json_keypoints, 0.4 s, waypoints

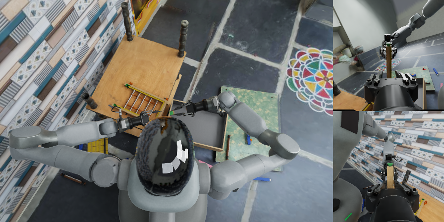R 340 -14 533, -29 95 -12, 89 32 34, 20. L 333 40 503, 39 -91 -13, -88 -33 -34, 39. Camera -41 0 1533, 36 2 -93, 9 -100 2
{"right": {"points": [375.0, -127.9, 547.7, 322.1, -20.4, 526.6, 357.4, -7.8, 540.0]}, "left": {"points": [286.0, 149.9, 518.8, 306.6, 30.8, 492.9, 359.0, 50.2, 513.3]}}

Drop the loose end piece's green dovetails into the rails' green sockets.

{"right": {"points": [377.1, -125.7, 543.0, 329.7, -15.4, 532.9, 347.4, -9.0, 539.7]}, "left": {"points": [287.5, 149.4, 515.1, 307.2, 29.5, 492.3, 359.6, 49.0, 512.7]}}
